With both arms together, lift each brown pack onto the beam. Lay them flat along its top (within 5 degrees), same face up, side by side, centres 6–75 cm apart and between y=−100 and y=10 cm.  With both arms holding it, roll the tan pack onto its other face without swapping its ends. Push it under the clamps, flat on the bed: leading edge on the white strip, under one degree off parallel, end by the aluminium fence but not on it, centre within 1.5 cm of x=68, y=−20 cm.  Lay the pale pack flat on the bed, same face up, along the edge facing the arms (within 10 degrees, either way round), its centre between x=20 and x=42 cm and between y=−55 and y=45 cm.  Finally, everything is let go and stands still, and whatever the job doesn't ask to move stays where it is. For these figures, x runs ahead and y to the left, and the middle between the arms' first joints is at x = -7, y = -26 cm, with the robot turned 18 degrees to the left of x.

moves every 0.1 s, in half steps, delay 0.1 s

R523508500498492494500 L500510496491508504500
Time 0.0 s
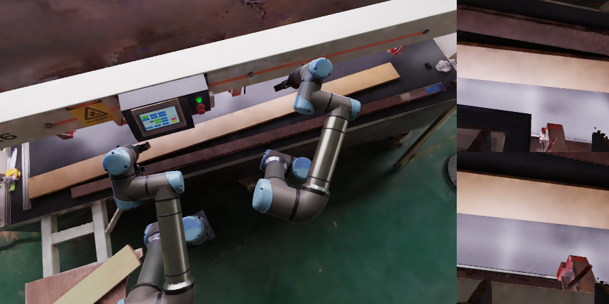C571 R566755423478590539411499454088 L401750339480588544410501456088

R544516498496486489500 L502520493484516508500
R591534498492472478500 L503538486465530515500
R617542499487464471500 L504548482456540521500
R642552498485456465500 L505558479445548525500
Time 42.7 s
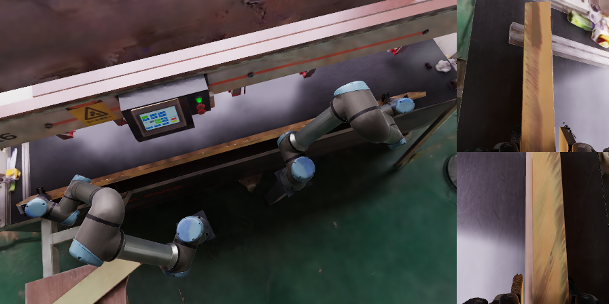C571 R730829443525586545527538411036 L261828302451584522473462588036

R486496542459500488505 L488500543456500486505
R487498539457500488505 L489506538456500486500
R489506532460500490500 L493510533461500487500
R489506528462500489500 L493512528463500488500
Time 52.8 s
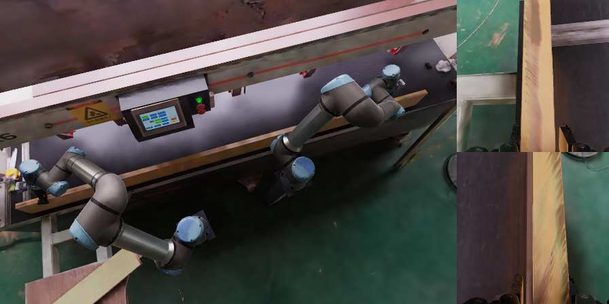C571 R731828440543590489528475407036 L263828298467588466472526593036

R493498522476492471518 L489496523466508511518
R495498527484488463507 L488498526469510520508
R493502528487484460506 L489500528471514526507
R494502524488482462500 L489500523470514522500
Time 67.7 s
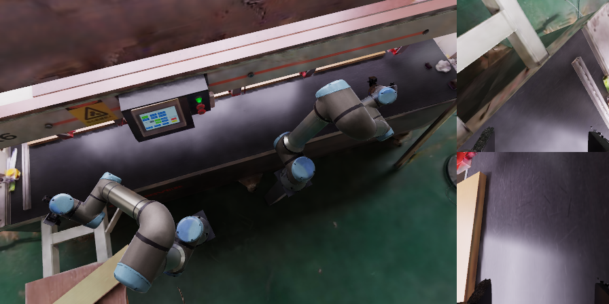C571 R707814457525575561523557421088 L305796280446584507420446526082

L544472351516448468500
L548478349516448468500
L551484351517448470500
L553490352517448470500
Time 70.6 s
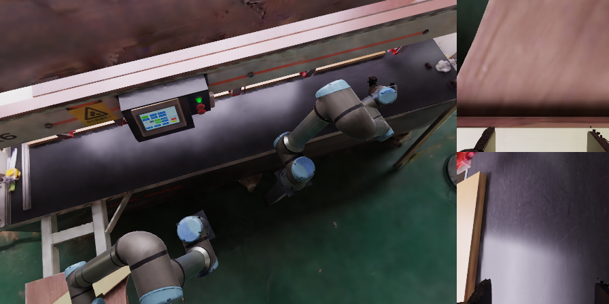C571 R707814457525575561523557421088 L348833178493599507423499436081

L507566491
L499562503
L497560503
L493540509
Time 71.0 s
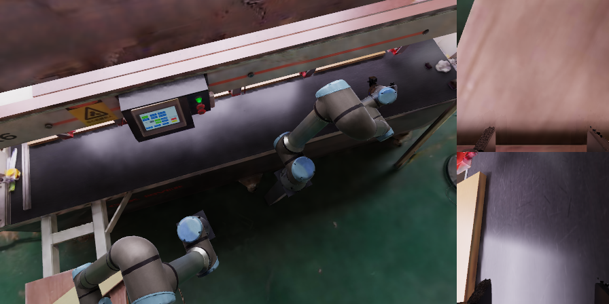C571 R707814457525575561523557421088 L348844177493599507423499436081

L489524515
L484508519
L484506521
L475502529502504499500
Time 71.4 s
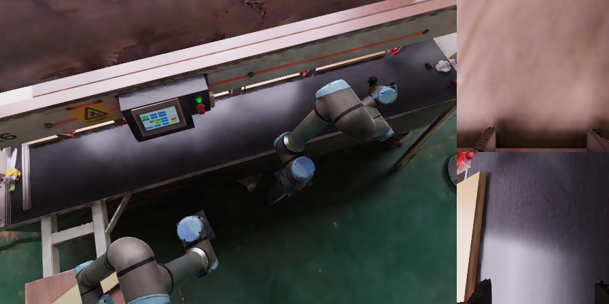C571 R707814457525575561523557421088 L346847179493599508423499436081

L465502539502506499500
L454502549502510499500
L454502554502510499500
L450500555500510500500
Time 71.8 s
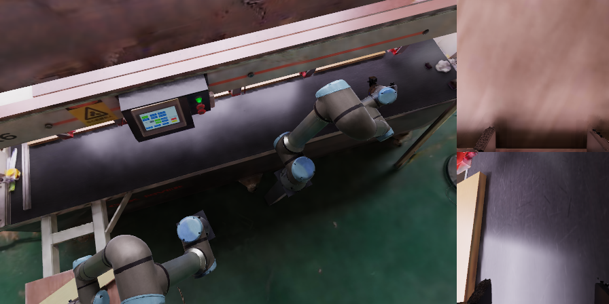C571 R707814457525575561523557421088 L339847187494599509420500440081

L452500554500508500500
L461502545500506500500
L470502535500506500500
L486502518
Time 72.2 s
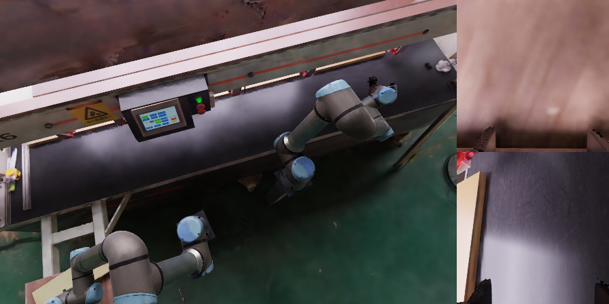C571 R707814457525575561523557421088 L332847195494599509417500444081

L493500509
hold
hold
L501482497
L504462494
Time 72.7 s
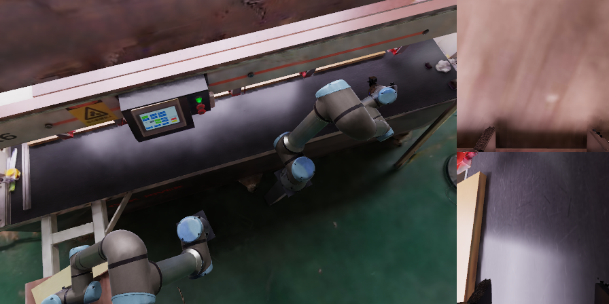C571 R707814457525575561523557421088 L331847196494599509417500445081

L499440498497492503500
L495434504491484505500
L481444524479466512500
L476460539470454516500
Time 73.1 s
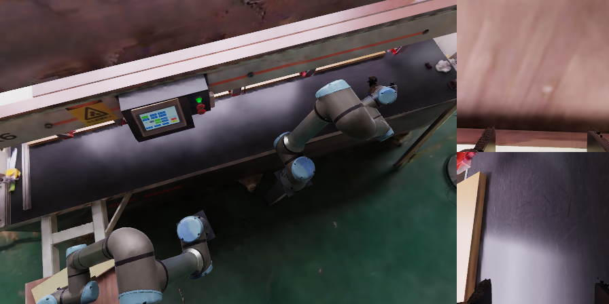C571 R707814457525575561523557421088 L331836197491600503422495437081

L466468551461442521500
L465468549461440521500
L463466550459438522500
L464466552461438521500
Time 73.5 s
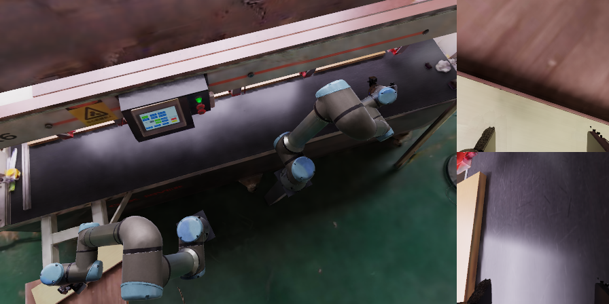C571 R707814457525575561523557421088 L324830206483595473452468418081

L466468551459438522504
L468474551459438522500
L466486547459438522505
L467496549461438521500
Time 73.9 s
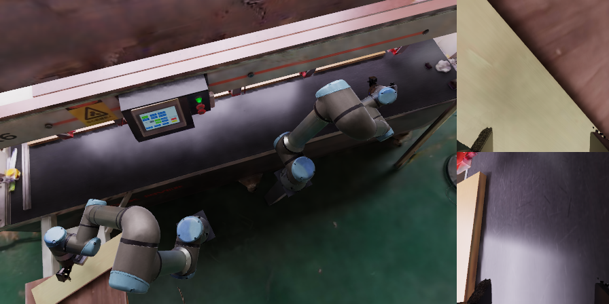C571 R707814457525575561523557421088 L318826215487582444491443418085

L468504546461440521500
L470506545461440521500
L475518535466450517500
L481530529473458514500
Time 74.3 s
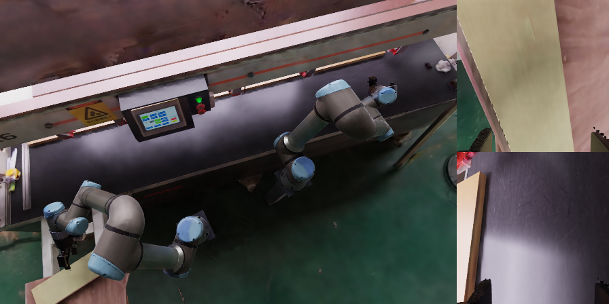C571 R707814457525575561523557421088 L313827223503565424528426438086

L492544512486478508500
L496550501493490505500
L502534495
L503516497
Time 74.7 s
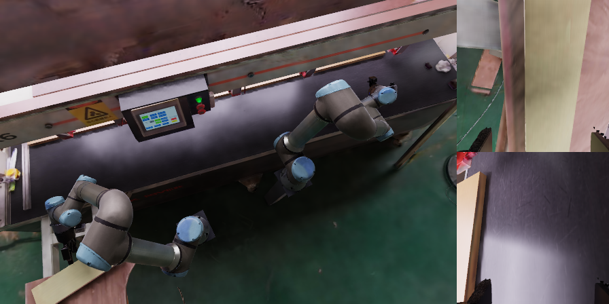C571 R707814457525575561523557421088 L312835224508560420536424446086

hold
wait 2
L507510489
L513520478
L520530467
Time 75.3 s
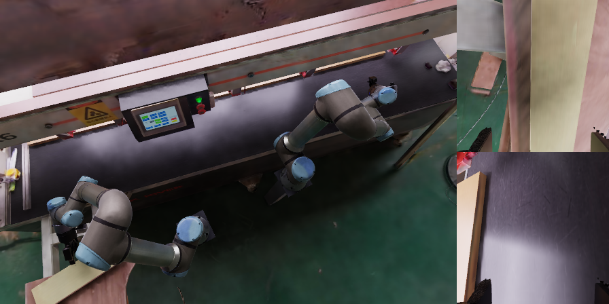C571 R707814457525575561523557421088 L313836223508560420536424446086

L523534464
L521534466
L520532469
L517526477
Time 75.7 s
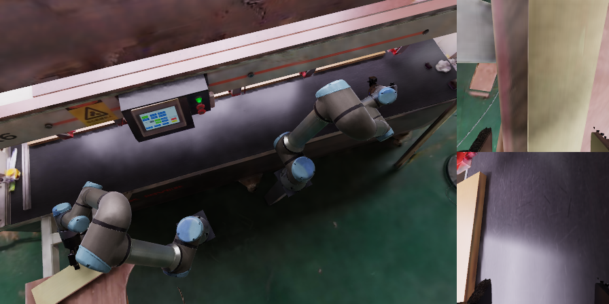C571 R707814457525575561523557421088 L317842217508560420536424446086

L514522480
L507512489500500500460
L502506493500500500460
L499502498500500500460
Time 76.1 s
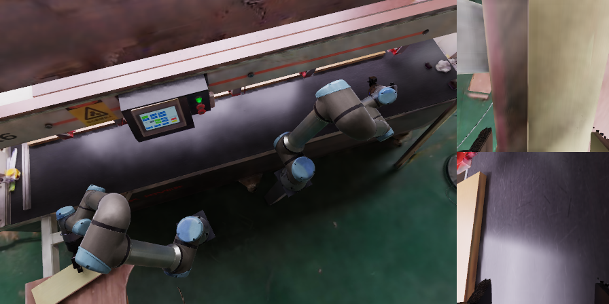C571 R707814457525575561523557421087 L318844214508560420536424446070

L501502497499500498460
L502502499499500498460
L502502499499500498460
L500502500500500500460
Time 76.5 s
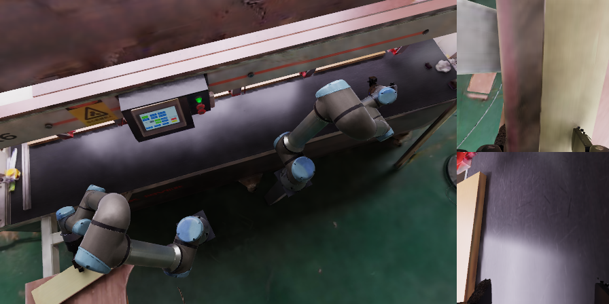C571 R707814457525575561523557421087 L318844214508560420536423446057

hold
L499494503
L497486503
L497474503
L496466501501500502460
L498476501501500502460
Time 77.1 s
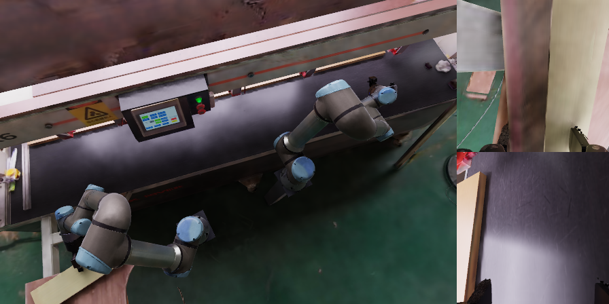C571 R707814457525575561523557421087 L318841214508560420535423446050

L500476500500500500460
L501474497500500500460
L502466495500500500460
L504466492501500502460
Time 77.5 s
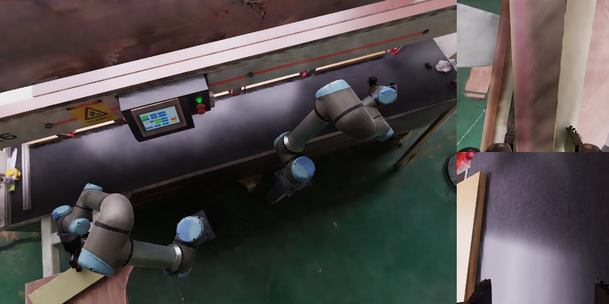C571 R707814457525575561523557421087 L319836214508560420536423446042

L505468490500500500460
L505468490500500500460
L507470489500500500461
L506466487500500500463
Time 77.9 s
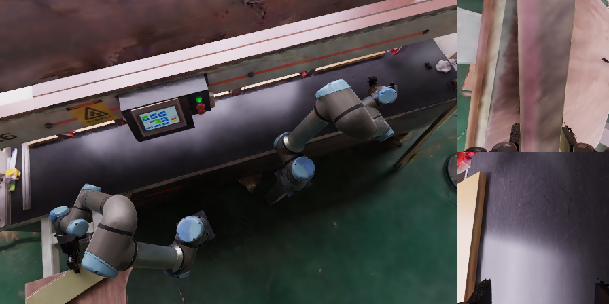C571 R707814457525575561523557421087 L320831213508560420535423446036

L506468487500500500464
L504468494500500500466
L498466501501500502467
L496464506501500502468
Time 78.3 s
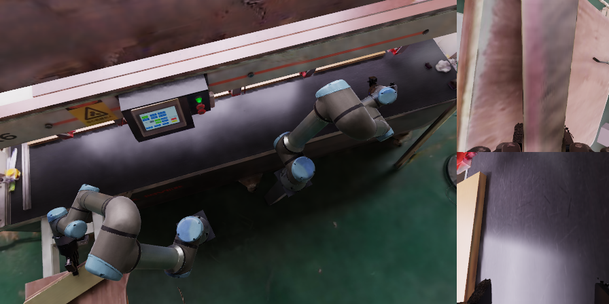C571 R707814457525575561523557421087 L321826211509560420535423446032

L496464506501500502468
L496464508
L496464506
L496464506
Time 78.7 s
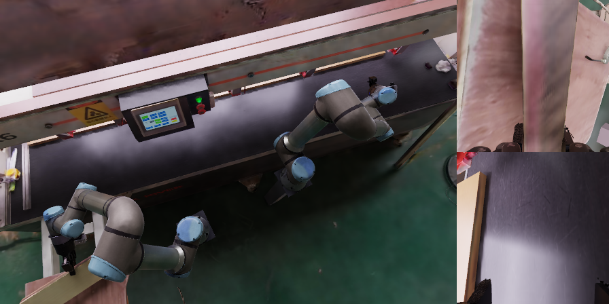C571 R707814457525575561523557421087 L320820212508560421536424446032

L496464506
L496474506
L497486503
L498496501
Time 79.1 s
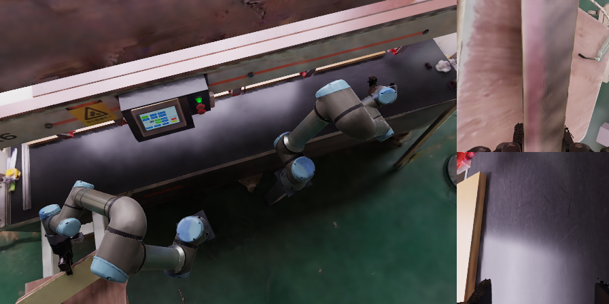C571 R707814457525575561523557421087 L320816213508560421536424446032

L498496501
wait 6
L493496509500510500490
L486494518500520500490
L474490540500538500490
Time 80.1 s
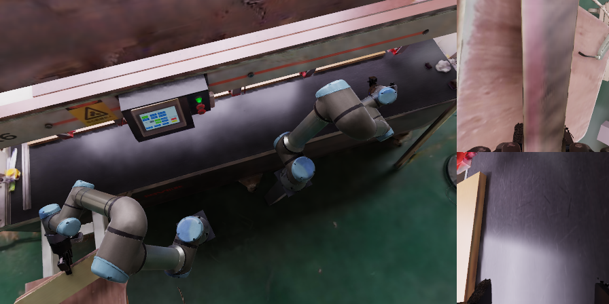C571 R707814457525575561523557421087 L319815215504560420533424444032

L468488551499550498490
L461484566499562498490
L460484569498566501490
L461490572498568501490
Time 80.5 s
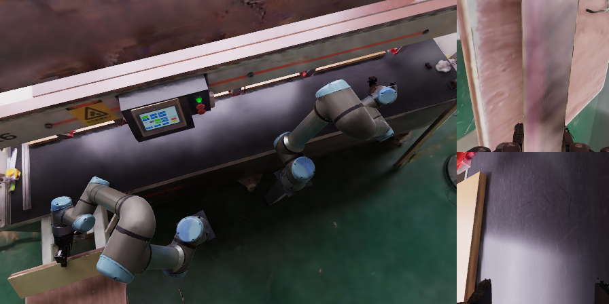C571 R707814457525575561523557421087 L312813225476560424512424436032

L465494573498568501490
L470502573500568500490
L473506576500568500490
L480508576500568500490
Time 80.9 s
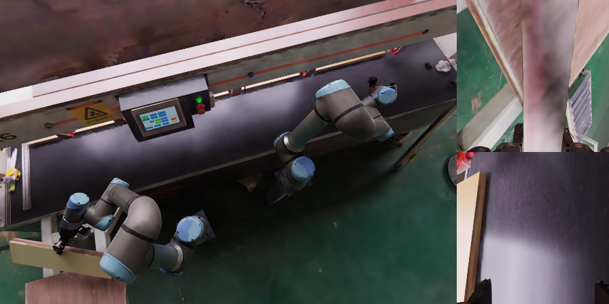C571 R707814457525575561523557421087 L306812239446560441485424437032

L485510578499570498490
L495510579500570500490
L501510581500570500490
L509508582500568500490
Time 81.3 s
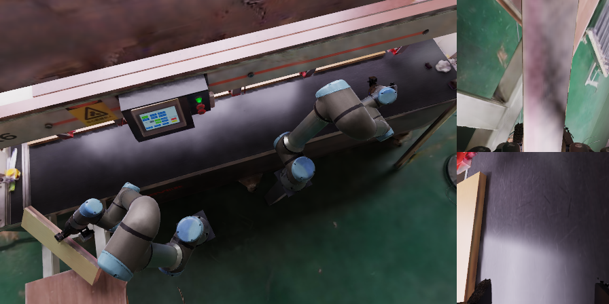C571 R707814457525575561523557421087 L304813253426559469460424450032

L513508585500568500490
L522510588500568500490
L529508589500568500490
L541508591500568500490
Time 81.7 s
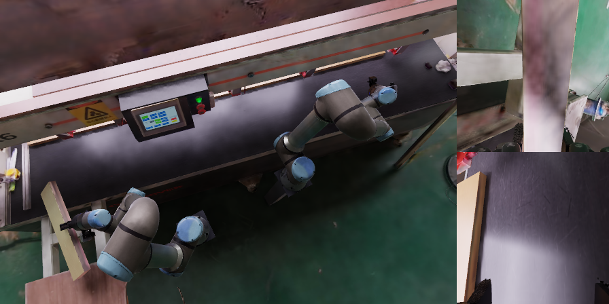C571 R707814457525575561523557421087 L307814269420560503442424471032

L545506592500568500490
L555506595501568502490
L560506597501568502490
L570508600501568502490
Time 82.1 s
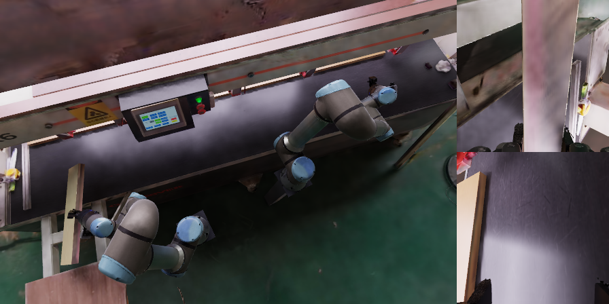C571 R707814457525575561523557421087 L317816287428560536436424498032

L575506602500568500490
L584510603500570500490
L589510605500570500490
L594510608501570502490
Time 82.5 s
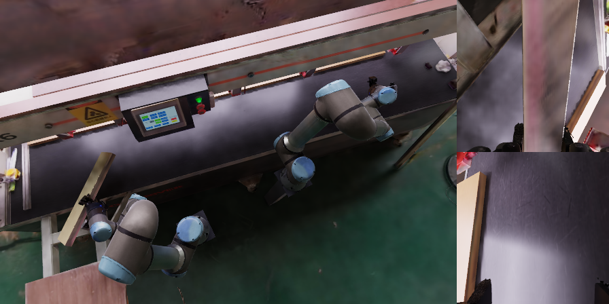C571 R707814457525575561523557421087 L331817305450559563441423525032

L597514611501568502490
L602520613501568502490
L607526614500568500490
L608528611500566500490
